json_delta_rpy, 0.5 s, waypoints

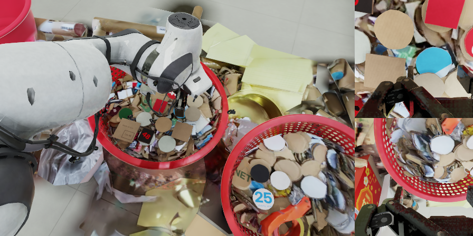R 351 -363 407, 51 1 -86, 1 100 2, 88. L 560 135 194, 0 0 -100, 98 19 0, 63. Camera 157 5 876, 46 17 -87, 33 -94 0

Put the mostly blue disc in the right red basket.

{"left": {"position": {"x": 1.4, "y": 2.8, "z": -25.0}, "rotation": {"roll": -0.4, "pitch": 0.0, "yaw": -0.9}}}
